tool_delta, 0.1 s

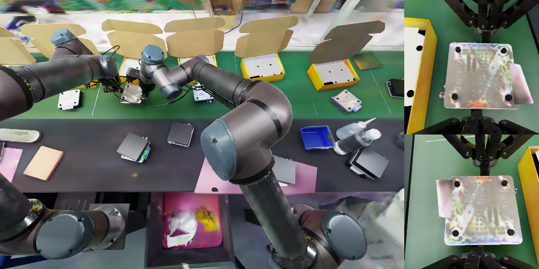R -296 723 516, -39 92 6, 16 1 99, 0. L -417 713 546, 29 95 -4, -16 0 -99, 1. Camera 750, 0 92 39, 100 0 0

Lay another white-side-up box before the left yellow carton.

R506503506500501500499 L495497509499501500499
